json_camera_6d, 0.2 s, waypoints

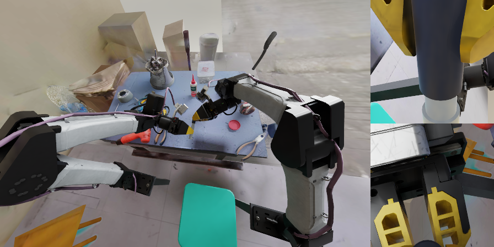R 44 -22 467, -89 44 13, 20 12 97, 15. L 23 34 462, 94 33 3, 5 -7 -100, 15. Camera 568, -12 -48 -87
{"right": {"position": [0.044, -0.022, 0.467], "rotation": [-0.414, -0.890, 0.191, 0.199, 0.116, 0.973], "gripper": 0.015}, "left": {"position": [0.023, 0.034, 0.462], "rotation": [0.323, -0.942, 0.088, 0.054, -0.074, -0.996], "gripper": 0.015}}

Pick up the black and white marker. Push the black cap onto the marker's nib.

{"right": {"position": [0.042, -0.016, 0.468], "rotation": [-0.408, -0.892, 0.197, 0.205, 0.121, 0.971], "gripper": 0.000}, "left": {"position": [0.022, 0.035, 0.464], "rotation": [0.323, -0.942, 0.092, 0.061, -0.077, -0.995], "gripper": 0.000}}
